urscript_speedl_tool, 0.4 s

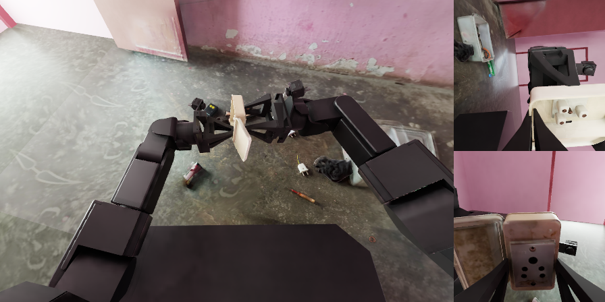R 39 368 294, -99 -8 -9, -9 -2 100, 53. L 12 410 290, 100 -3 5, -2 -100 -4, 1. Base. Camera 762, -1 87 49, 100 1 0

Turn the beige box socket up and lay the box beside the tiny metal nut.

speedl(in_tool([0.013, -0.017, -0.028, 0.06, -0.79, -0.03]), a=5) # right
rq_move(137) # right
speedl(in_tool([-0.015, -0.004, 0.057, -0.71, 0.02, 0.03]), a=5) # left
rq_move(255) # left
set_base([0.000, 0.000, 0.000])
